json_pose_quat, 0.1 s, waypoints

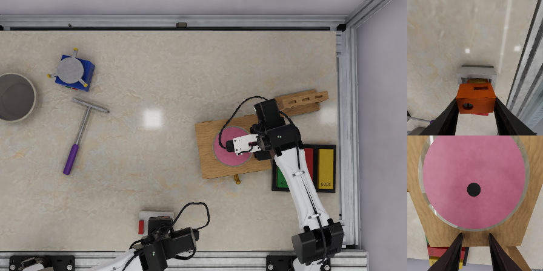R 388 -265 99, -1 11 -99, 99 15 0, 44. L 131 21 72, 11 2 -99, -99 4 -11, 52. Camera 355 -94 1230, 5 -1 -100, 0 -100 1
{"right": {"position": [0.388, -0.265, 0.099], "rotation": [0.041, -0.651, -0.757, -0.036], "gripper": 0.044}, "left": {"position": [0.131, 0.021, 0.072], "rotation": [0.046, -0.693, 0.719, -0.032], "gripper": 0.052}}

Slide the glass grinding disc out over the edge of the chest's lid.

{"right": {"position": [0.383, -0.230, 0.094], "rotation": [0.050, -0.651, -0.756, -0.042]}, "left": {"position": [0.123, 0.019, 0.065], "rotation": [0.037, -0.690, 0.723, -0.024], "gripper": 0.012}}
